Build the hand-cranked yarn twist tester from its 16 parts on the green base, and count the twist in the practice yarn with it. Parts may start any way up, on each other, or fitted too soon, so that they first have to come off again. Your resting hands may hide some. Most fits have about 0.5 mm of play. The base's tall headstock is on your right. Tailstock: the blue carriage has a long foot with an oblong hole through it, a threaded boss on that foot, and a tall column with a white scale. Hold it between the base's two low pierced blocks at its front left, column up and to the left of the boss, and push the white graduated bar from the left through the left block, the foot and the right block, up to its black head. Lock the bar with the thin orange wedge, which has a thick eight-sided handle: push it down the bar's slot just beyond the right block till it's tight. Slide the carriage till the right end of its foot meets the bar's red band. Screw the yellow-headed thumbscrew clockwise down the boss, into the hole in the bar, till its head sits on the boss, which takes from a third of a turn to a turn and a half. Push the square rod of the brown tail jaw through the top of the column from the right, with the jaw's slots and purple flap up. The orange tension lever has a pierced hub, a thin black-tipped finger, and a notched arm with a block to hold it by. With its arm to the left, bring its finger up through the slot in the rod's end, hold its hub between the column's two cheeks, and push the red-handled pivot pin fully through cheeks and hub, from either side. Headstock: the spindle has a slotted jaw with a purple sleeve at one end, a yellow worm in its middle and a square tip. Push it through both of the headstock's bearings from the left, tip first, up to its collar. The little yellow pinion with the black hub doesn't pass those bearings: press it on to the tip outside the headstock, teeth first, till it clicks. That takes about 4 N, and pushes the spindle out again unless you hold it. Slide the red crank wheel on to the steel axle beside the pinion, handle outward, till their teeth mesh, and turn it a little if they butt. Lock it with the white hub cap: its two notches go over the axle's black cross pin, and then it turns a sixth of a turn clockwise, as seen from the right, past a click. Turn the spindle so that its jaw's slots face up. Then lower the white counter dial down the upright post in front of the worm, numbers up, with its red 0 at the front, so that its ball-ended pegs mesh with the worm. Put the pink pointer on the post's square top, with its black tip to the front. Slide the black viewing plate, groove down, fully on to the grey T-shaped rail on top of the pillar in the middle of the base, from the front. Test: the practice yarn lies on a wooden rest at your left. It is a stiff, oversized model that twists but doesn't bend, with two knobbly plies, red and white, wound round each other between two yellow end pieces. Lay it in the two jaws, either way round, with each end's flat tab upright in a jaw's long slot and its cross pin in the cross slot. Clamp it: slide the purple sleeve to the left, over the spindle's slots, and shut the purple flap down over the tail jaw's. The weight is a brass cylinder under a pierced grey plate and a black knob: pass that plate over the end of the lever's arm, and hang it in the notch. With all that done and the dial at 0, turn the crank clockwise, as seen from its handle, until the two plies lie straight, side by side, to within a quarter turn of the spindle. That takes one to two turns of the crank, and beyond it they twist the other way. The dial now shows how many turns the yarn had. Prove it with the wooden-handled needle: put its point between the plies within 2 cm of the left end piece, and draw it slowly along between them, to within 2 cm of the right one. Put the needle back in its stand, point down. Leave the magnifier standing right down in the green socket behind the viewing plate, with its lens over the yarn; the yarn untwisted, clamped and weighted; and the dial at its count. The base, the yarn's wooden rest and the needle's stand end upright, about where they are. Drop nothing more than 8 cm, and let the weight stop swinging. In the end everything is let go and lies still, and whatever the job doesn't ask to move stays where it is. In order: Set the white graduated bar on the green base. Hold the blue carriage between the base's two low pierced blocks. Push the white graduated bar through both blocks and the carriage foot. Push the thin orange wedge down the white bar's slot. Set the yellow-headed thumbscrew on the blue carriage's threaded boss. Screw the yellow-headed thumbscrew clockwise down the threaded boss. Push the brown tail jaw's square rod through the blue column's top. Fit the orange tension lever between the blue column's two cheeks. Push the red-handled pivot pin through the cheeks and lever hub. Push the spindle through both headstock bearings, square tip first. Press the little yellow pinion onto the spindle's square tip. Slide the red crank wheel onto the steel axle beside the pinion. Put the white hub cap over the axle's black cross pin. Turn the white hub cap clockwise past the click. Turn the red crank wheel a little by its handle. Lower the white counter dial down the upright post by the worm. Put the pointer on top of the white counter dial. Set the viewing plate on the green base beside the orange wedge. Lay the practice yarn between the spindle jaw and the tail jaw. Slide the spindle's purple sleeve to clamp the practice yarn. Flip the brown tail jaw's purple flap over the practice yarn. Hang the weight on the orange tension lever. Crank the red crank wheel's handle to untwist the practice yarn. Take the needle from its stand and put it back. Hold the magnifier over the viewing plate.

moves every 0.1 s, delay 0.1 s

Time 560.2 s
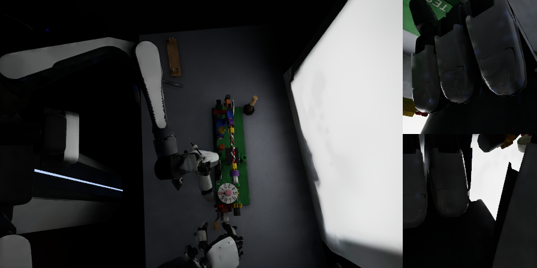C573 R509700238498550586400500497043 L508702267570532436535562570085

L500500500
L500500500500500500500
L500500500
hold
hold
L500501500
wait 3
L499505500
L500506500
L500506500
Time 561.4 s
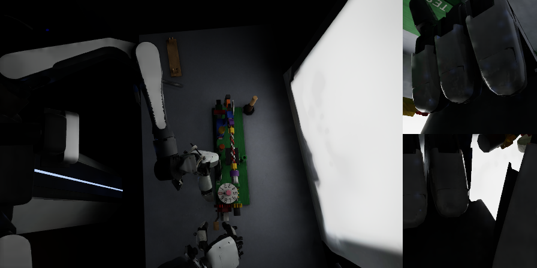C573 R509700238498550586400500497043 L508702267571532437535561570085

L500506501
L500505501
L500505501
L499505501
L500505500
L500505501
L499505501
L500505501
L500505501
L499505501
L499506501
L500506501
L499505501
L499505500
L500505500
R500500500500500500460 L500505501
R500500500500500500460 L500505501
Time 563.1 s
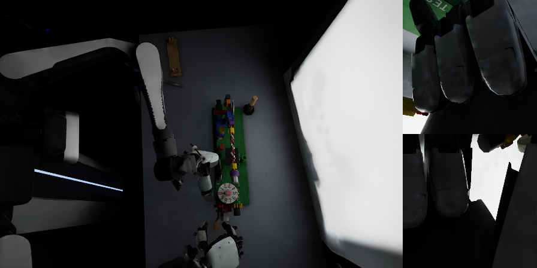C573 R509700238498550586400500497035 L508702267571532437536561571085

R500500500500500500476 L500505500
R500500499500500500488 L499505501
R500500500500500500488 L500505501
R501500499500500500488 L500505501
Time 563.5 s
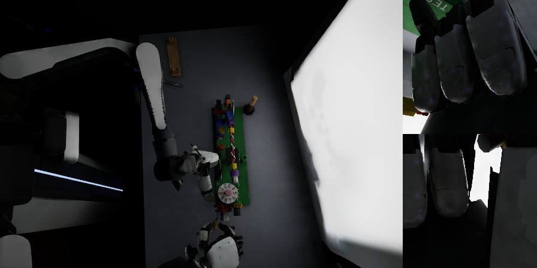C573 R509700238498550586400500497015 L508702267571532437536561571085

L499505500
L500505501
L500505501
L500505501
L500505501
L500505501
L499505501
L500505501
L500505501
L500505501
L500505501
L499506501
R498498501 L500505501
R496495501499501500490 L500505500
R496494500 L500505501
R495493501 L500505501
R496492501 L500505501
R497492501 L499505501
